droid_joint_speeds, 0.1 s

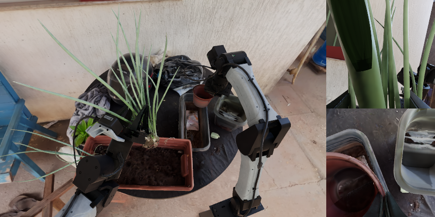R joints -5 118 129 -87 10 37, 427 -372 229, 22 -19 -96, -67 -74 -1, 5. L joints -48 82 56 50 -6 -13, 313 -16 429, 68 -61 41, -72 -65 24, 50. Camera 37 -3 800, 55 -17 -82, -30 -95 0

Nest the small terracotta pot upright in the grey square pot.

[-0.20, -0.08, -0.08, -0.03, 0.02, 0.03, 1.00, -0.09, 0.12, -0.11, 0.14, 0.04, -0.01, 0.52]
